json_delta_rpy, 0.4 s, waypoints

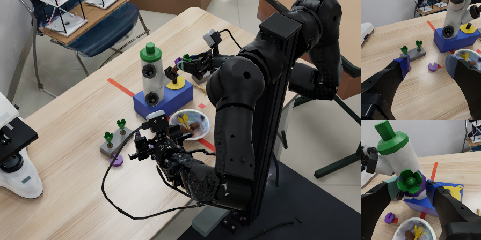R 320 -49 212, 90 36 -23, 28 -90 -33, 37. L 213 204 210, 88 -36 -31, -38 -92 0, 52. Camera -372 735 1126, 45 -50 -74, -74 -67 0

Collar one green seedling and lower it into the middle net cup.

{"right": {"position": {"x": 5.4, "y": 5.0, "z": -9.5}, "rotation": {"roll": -0.2, "pitch": 0.8, "yaw": -0.5}, "grip": 0.00}, "left": {"position": {"x": 0.8, "y": -0.1, "z": 1.0}, "rotation": {"roll": 0.3, "pitch": 0.1, "yaw": -0.1}}}
